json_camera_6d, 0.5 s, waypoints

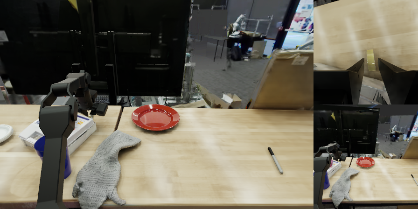R -340 55 840, -12 62 77, 98 19 0, 26. Camera 510, 3 -88 -48
{"arm": {"position": [-0.340, 0.055, 0.840], "rotation": [0.144, -0.758, 0.636, 0.982, 0.186, 0.000], "gripper": 0.026}}

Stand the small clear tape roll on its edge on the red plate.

{"arm": {"position": [-0.340, 0.059, 0.844], "rotation": [0.144, -0.755, 0.640, 0.983, 0.186, -0.001], "gripper": 0.000}}
